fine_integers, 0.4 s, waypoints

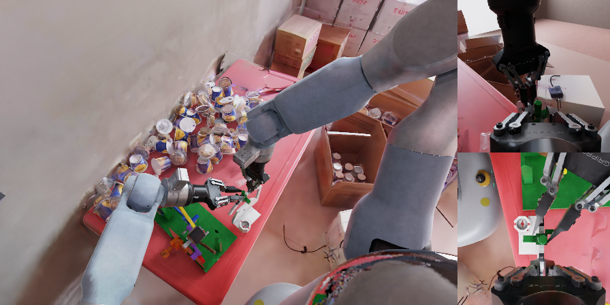R 323 -316 158, 1 9 -100, 99 -17 -1, 8. L 332 -271 193, -56 -67 -48, -75 66 -3, 21. Camera 149 61 906, 34 -50 -80, -82 -57 0
32252,-31633,15848,-23533,-19831,-979,798,33220,-27087,19346,8576,-19329,5558,2066

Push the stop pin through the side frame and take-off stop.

32248,-31638,15845,-23538,-19817,-967,0,35250,-25054,20902,8612,-19330,5648,2135
